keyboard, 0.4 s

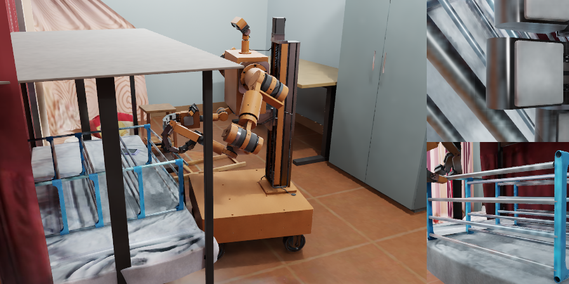R -180 748 2459, 23 -12 -97, 56 -80 23, 114, tips -130 -31 147, -226 -161 109, -204 -194 105, -175 -219 94. L -205 737 1865, -33 93 -17, -78 -37 -51, 0, tips -140 69 118, -121 91 112, -67 84 91, -45 108 82. Base. Camera 964, 0 34 94, 100 0 0

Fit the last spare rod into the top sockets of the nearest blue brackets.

R> x1 L> a2 f1 w3 B 0 0 0.1
